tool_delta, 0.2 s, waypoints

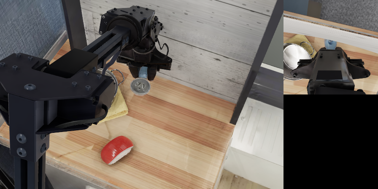R 4 553 424, 3 99 14, 98 0 -20, 21. Camera 617, 0 83 56, 100 0 0

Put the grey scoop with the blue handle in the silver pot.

R487413495500544499487
